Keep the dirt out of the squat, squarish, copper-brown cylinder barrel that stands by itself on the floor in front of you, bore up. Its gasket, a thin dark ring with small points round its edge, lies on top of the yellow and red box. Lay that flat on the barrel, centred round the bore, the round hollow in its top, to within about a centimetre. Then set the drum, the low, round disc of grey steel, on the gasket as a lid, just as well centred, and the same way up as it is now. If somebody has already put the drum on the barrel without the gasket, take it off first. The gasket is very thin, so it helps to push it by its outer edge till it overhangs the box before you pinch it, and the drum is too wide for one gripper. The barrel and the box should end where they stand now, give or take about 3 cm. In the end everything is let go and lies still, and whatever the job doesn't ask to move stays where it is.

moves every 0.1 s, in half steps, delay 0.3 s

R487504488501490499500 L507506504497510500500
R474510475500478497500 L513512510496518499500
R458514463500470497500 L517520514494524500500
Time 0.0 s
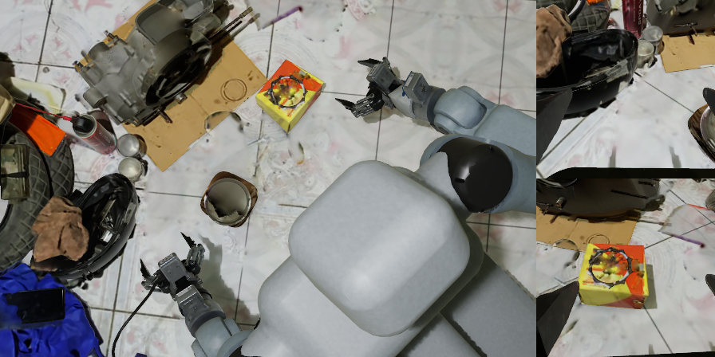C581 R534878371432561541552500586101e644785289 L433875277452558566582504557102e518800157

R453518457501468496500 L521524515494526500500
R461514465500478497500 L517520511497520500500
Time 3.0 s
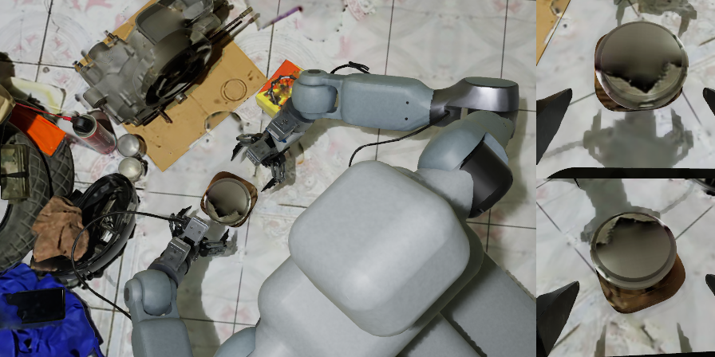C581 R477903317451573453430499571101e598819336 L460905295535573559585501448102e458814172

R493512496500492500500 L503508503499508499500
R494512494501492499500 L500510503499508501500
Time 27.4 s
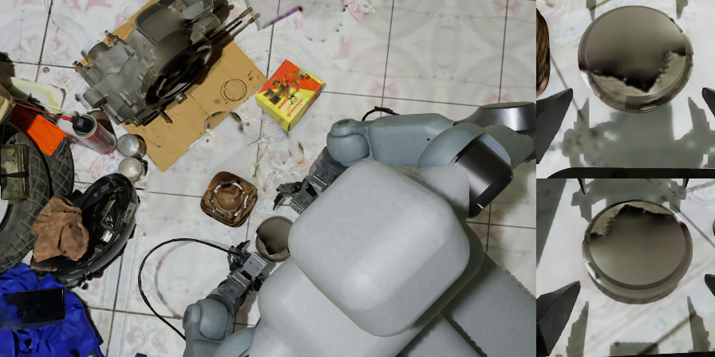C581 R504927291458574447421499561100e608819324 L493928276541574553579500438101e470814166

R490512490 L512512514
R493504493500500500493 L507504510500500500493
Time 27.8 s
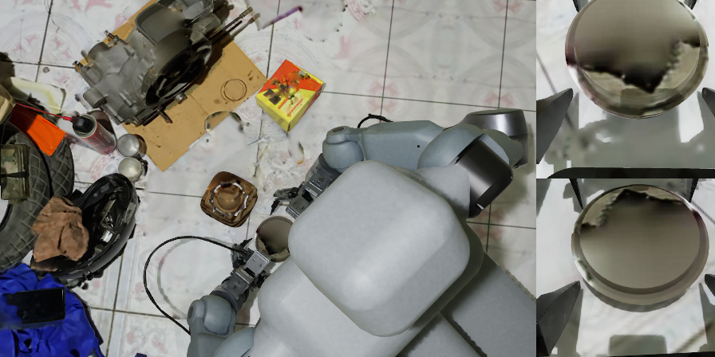C581 R502934289458574447421500562100e604822322 L494934278541574553579500438101e472818170

R496498496500500500486 L504498507500500500486
R490488487500500500486 L509490514500500500493
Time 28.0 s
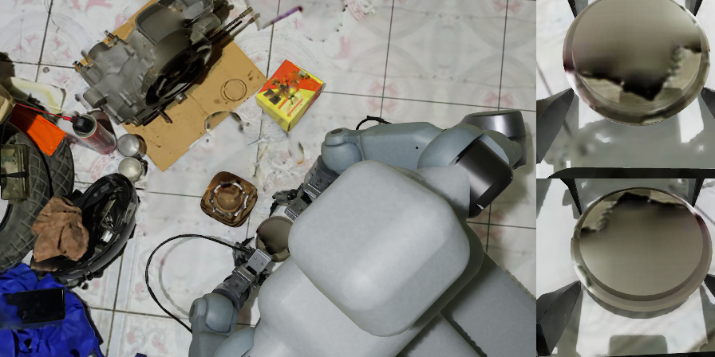C581 R502934288458574447421500562097e604823322 L495934278541574553579500438098e472818171

R484480479500500500493 L516480521500500500493
R486464480499498501493 L514464520501500499493
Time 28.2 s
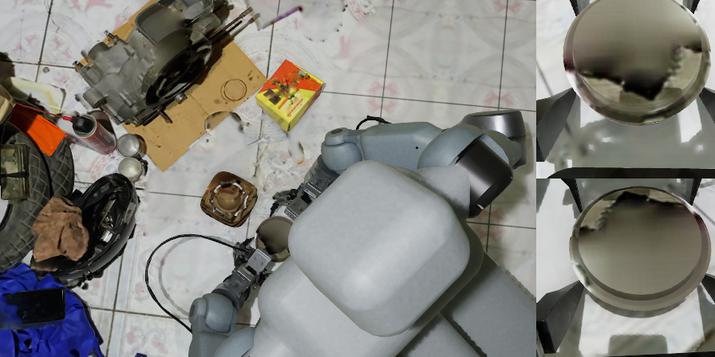C581 R502934288458574447421499562095e604823322 L495934278541574553579500438096e472818171

R487450482497498503493 L514450520
R486460483496498504490 L514458520506500497490
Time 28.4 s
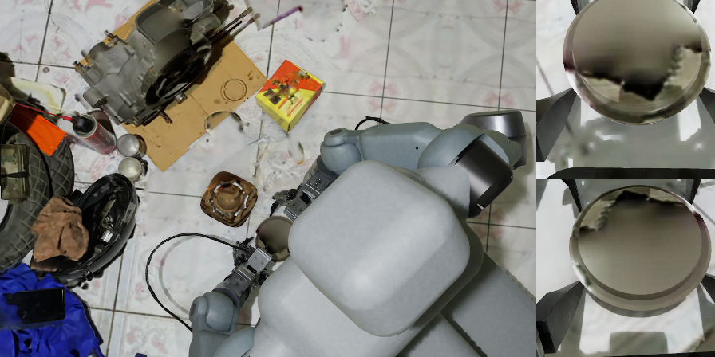C581 R501934289459575449422500562095e604822322 L495934278540576551579500439096e472818171

R486476483496498504490 L514474520506500497490
R487484482496500504490 L514484517506502497490
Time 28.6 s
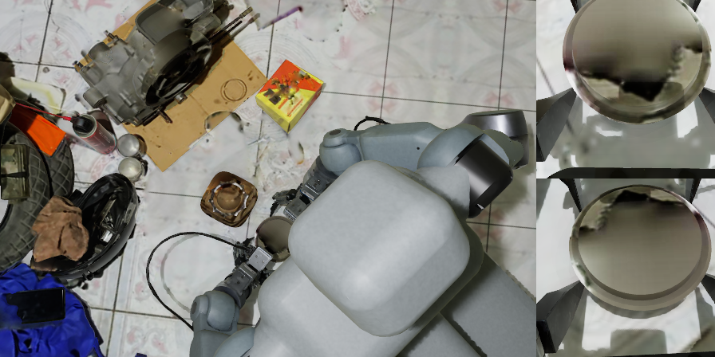C581 R502932288460576449422500562095e605822322 L495932278540577551579499439096e472817170

R487484482496500504490 L513484518506502497490
R487484482496500504490 L513484518506502497490
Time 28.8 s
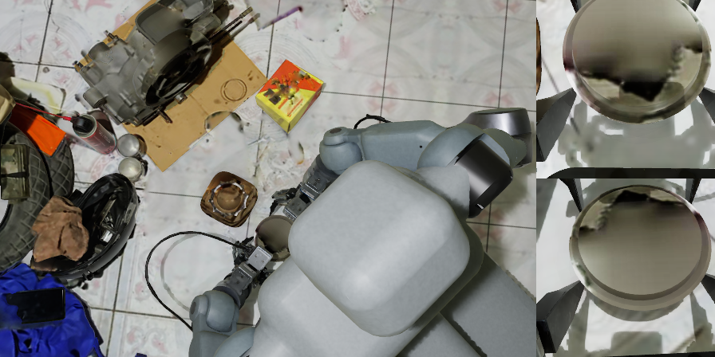C581 R501930289460576449421500562095e606821322 L495930278540577551579499439096e472816169

R486486483 L514484520506502497490
R486486483 L514484520506500497490
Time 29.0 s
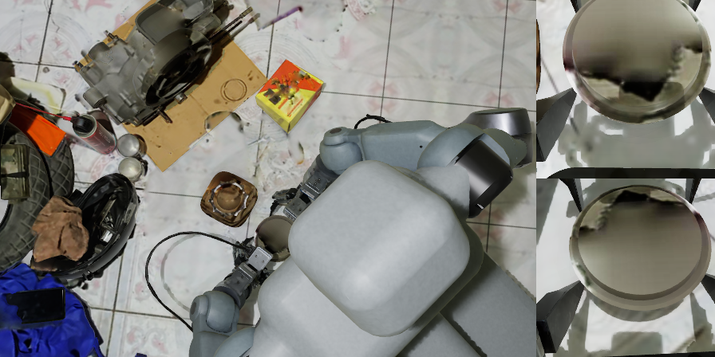C581 R502930288460576449421500562095e606821322 L495930278540577551579499439096e472816169

R486486483 L513484518506500497490
R484468485 L512468520506502497490
R484452488 L510452521506502497490
R474430495497498506490 L501428528506500497490
R467416499496498504490 L492414534506500497490
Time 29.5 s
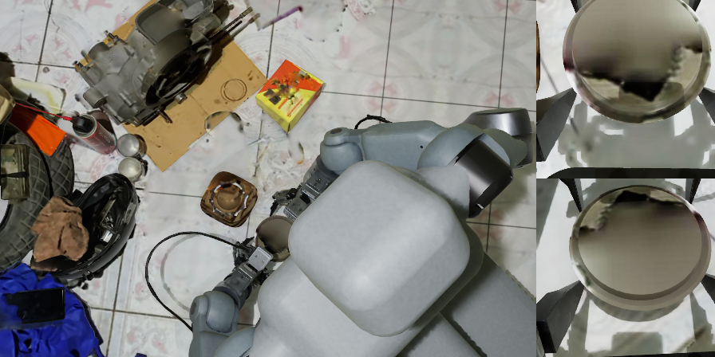C581 R502929288460576449422500562095e607821322 L495929278540576551579499439096e471816168

R448430514497498506490 L474430550507500498490
R435452527497498506490 L460452562507500498490
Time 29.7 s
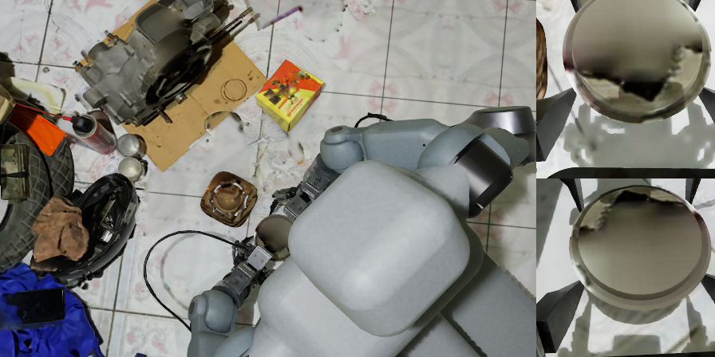C581 R501925289460576449422500562095e608820323 L494925278540576550579499439096e470815167

R433466527 L459464560507502498490
R433476527 L456474560507502498490
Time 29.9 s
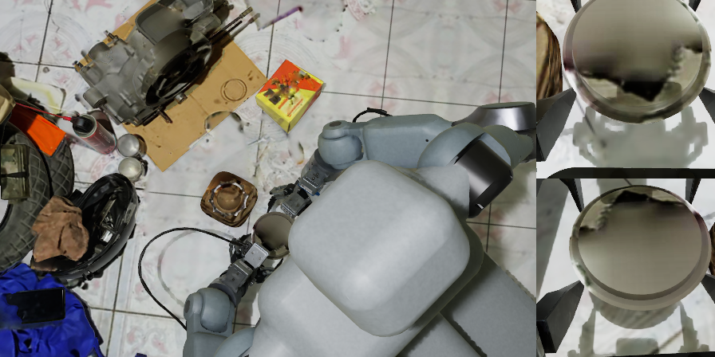C581 R499919291460576449422501562095e608819325 L492919280540576550579499439096e469813166

R433484527 L456482560
R434486528 L457486562
